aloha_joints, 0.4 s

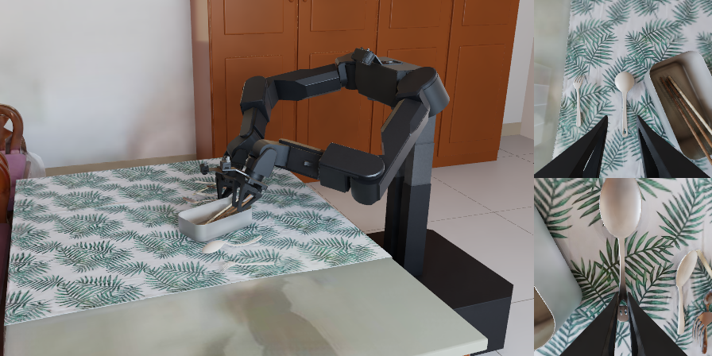R joints -75 18 104 -79 -109 -62 35, 538 -114 34, 32 -9 -94, -2 -100 8, 13. L joints 56 -29 -63 87 48 51 -74, 573 183 127, 50 5 -87, 3 -100 -4, 40. Camera 1042 1681 782, -33 -88 -34, -94 35 0
[0.986, -0.500, -1.096, 1.522, 0.843, 0.883, -1.289, 0.40, -1.315, 0.320, 1.812, -1.386, -1.909, -1.076, 0.618, 0.13]

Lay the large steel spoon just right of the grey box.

[0.986, -0.500, -1.096, 1.522, 0.843, 0.883, -1.289, 0.41, -1.285, 0.299, 1.816, -1.340, -1.901, -1.056, 0.603, 0.00]
